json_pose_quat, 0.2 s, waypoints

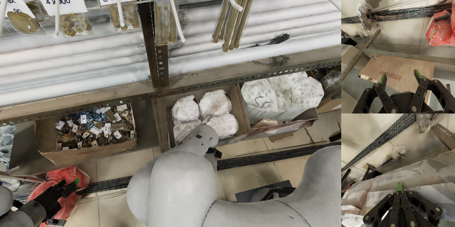R 304 -259 91, 46 -38 -80, 49 86 -13, 0. L 289 413 117, 60 -42 -68, 16 90 -41, 88. Camera 100 -10 1002, 43 -10 -90, -22 -98 0
{"right": {"position": [0.304, -0.259, 0.091], "rotation": [0.284, 0.222, 0.922, -0.139], "gripper": 0.000}, "left": {"position": [0.289, 0.413, 0.117], "rotation": [0.329, 0.005, 0.917, -0.225], "gripper": 0.088}}

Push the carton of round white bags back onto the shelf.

{"right": {"position": [0.300, -0.259, 0.091], "rotation": [0.284, 0.221, 0.923, -0.140]}, "left": {"rotation": [0.328, 0.005, 0.917, -0.225]}}
